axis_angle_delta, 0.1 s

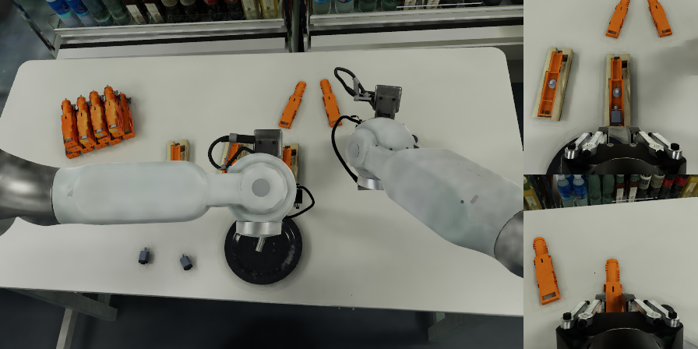R 669 -311 14, 61 -9 -79, -15 -99 0, 23. L 486 -114 56, 34 0 -94, -1 -100 0, 26. Camera 154 -205 872, 42 15 -90, 6 -99 -13

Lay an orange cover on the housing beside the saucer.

right position: 0.0 0.1 0.9; gripper: 1.2
left position: -0.6 1.1 0.4; rotation: -0.03 0.19 0.98 2.1; gripper: 2.6
